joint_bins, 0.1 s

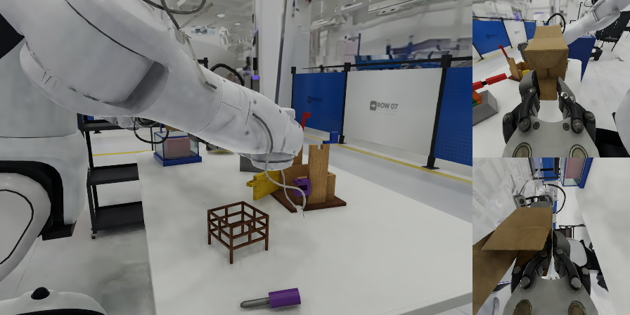R joints -48 -53 28 -69 49 -20 78, 320 -44 155, -32 94 -7, 0 -7 -100, 2. L joints 100 -45 -62 -106 78 -34 33, 280 64 184, 29 -95 9, -96 -29 0, 31. Camera 161 -746 267, 33 91 -24, 94 -34 0

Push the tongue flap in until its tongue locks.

128 128 128 128 128 128 128 0 130 130 127 128 128 129 131 74
